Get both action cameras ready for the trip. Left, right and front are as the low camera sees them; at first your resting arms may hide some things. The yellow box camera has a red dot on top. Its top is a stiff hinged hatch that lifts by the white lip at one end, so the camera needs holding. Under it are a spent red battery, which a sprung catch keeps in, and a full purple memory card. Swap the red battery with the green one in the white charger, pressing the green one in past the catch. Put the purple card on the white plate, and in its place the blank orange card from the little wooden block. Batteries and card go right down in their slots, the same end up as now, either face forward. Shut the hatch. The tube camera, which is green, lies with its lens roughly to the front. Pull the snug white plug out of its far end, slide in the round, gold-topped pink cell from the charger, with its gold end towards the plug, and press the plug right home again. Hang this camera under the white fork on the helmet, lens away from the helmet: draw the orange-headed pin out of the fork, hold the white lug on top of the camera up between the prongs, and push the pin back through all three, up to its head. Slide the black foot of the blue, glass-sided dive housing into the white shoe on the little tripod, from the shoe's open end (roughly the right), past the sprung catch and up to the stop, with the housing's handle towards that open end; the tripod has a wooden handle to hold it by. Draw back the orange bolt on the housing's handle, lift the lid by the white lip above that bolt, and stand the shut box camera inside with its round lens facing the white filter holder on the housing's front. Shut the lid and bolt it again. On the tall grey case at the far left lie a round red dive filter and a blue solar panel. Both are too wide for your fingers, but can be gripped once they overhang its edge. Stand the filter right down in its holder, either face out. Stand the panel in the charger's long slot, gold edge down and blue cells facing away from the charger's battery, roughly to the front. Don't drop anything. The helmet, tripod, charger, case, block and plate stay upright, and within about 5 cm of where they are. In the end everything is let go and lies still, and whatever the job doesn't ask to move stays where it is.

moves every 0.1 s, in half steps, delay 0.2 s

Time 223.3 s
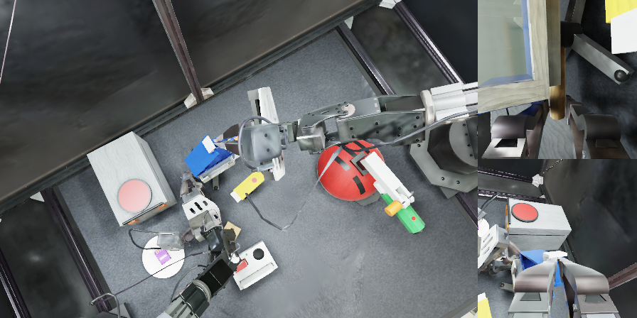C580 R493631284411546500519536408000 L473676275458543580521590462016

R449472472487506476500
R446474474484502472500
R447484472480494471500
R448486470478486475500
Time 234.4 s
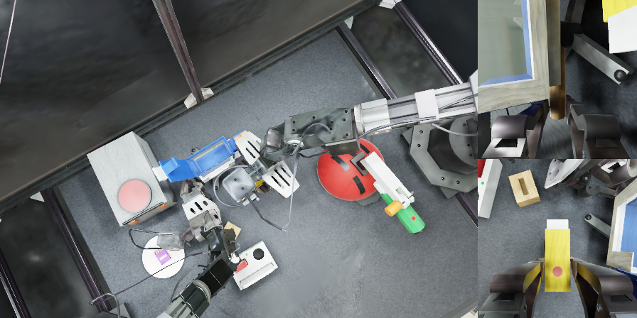C580 R510671268468590472566499425028 L473675275458543580521590462016

R480370518501506503490
R465384535500510500490
R444396550500516500490
R430408561500520500490
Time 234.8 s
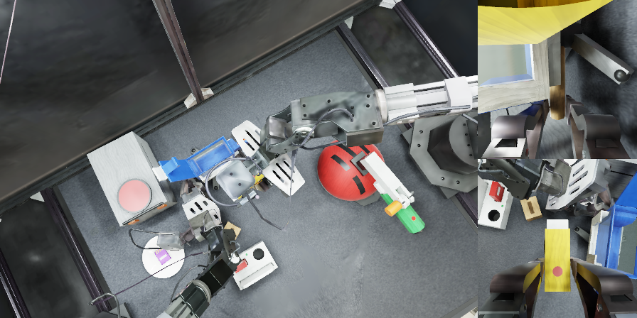C580 R508649269467590472565500424028 L473675275458543580521590462016

R424420564502520501490
R423424561502520501490
R439466550502516501490
R455498538500512500490
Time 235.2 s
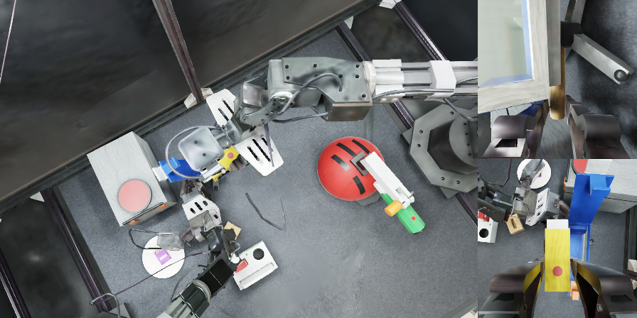C580 R496634277464590475558500418028 L473675275458543580521590462016

R473510526499508502490
R489512514499506502490
R496512507
R501514503
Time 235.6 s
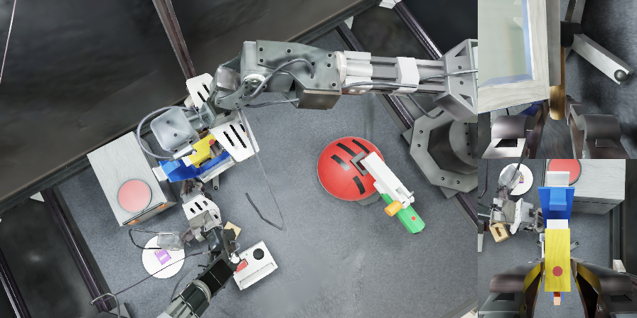C580 R489634282464590477553500415028 L473675275458543580521590462016

R502512501500502500490
R502508501
R504508500
R505508499500500500490
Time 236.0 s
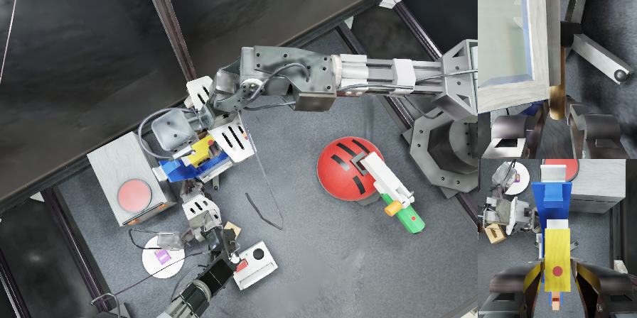C580 R488638283463590478552500415028 L473675275458543580521590462016

R505506496
R502498497
R502492497
R502490497
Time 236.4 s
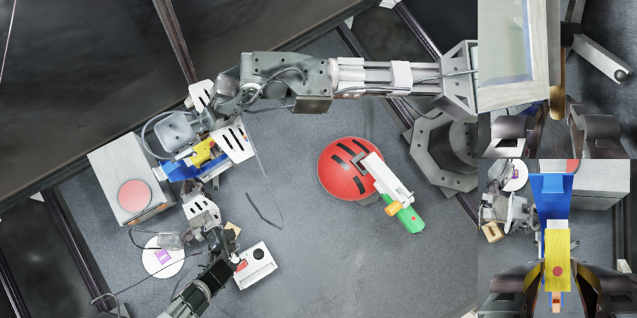C580 R489641283464591478552500414028 L473675275458543580521590462016

R502490497
R503490495
R503490495
R502490497
R500488500
R500486500
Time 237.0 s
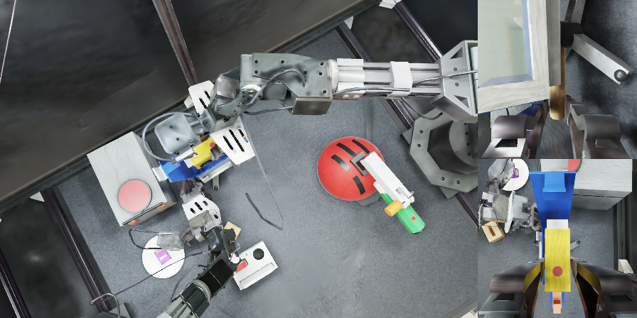C580 R489641283464591478552499415028 L473675275458543580521590462016

R500488500
R500488500
R500496500
hold
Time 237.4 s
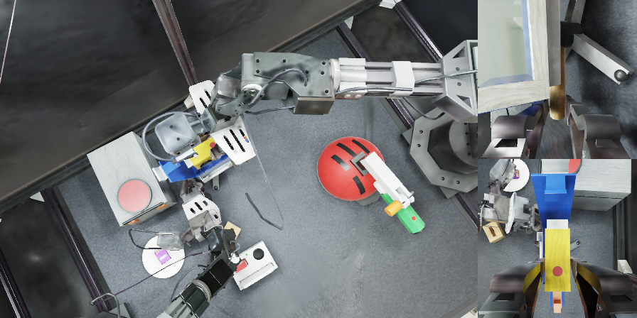C580 R489640282464590478552500415028 L473675275458543580521590462016

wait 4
R502506497
R503510495498500499490
R502506497
hold
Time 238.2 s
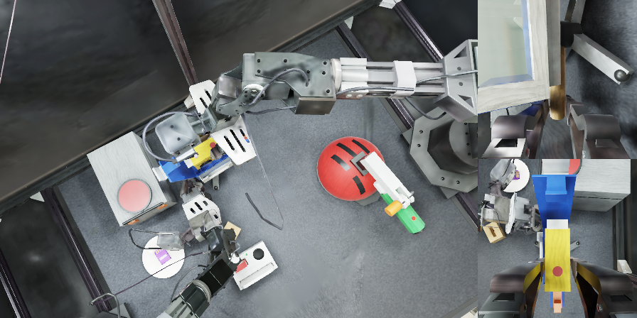C580 R489640282463590478552500415028 L473675275458543580521590462016

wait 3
R498504503
R497510505499500497490
R495516509
R494520510
R492524509500502496490
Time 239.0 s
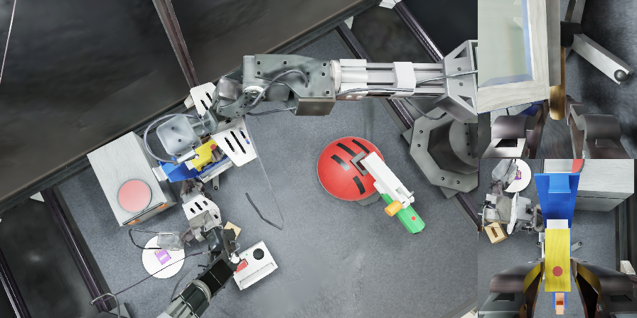C580 R489641281464590477552499415028 L473675275458543580521590462016

R496526514499502497490
R502526515
R506526520500504500490
R506522518
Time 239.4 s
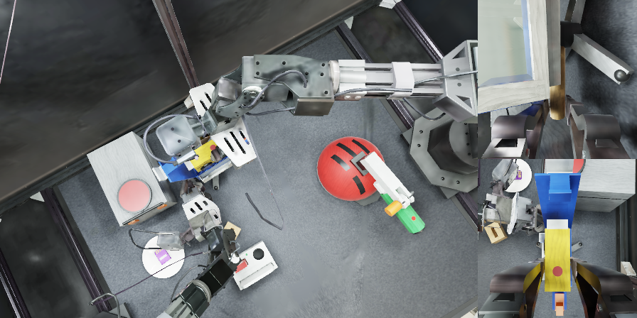C580 R489642282464590476553499415028 L473675275458543580521590462016

R503516511
R499518509501502498490
R499518509
R499522509
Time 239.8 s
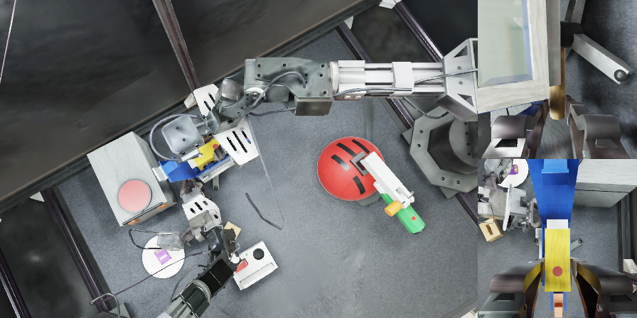C580 R490645283464590477552499414028 L473675275458543580521590462016

R500526507500500496490
R500528507
R500526507
R500532507
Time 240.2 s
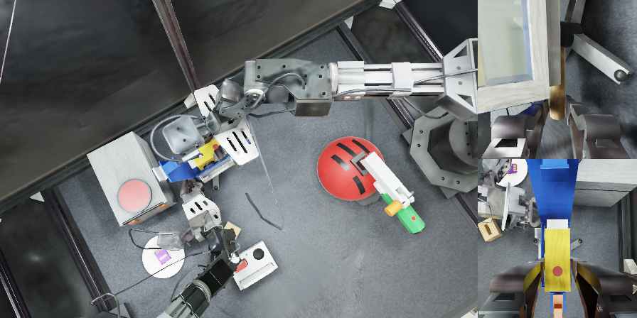C580 R490646283463590477552499414028 L473675275458543580521590462016

R500538507
R500540507
R500540507
R501538503
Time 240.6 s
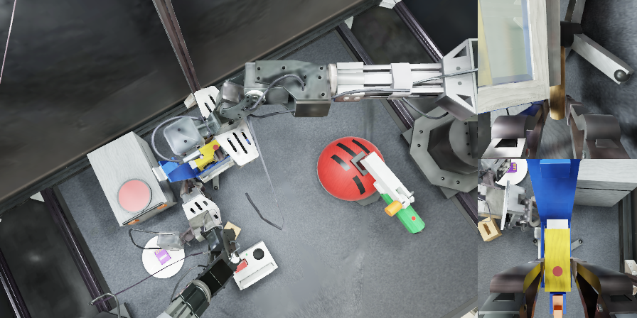C580 R490648283463590477552499415028 L473675275458543580521590462016

R501534498499500497490
R501530498
R501524498
R500520500
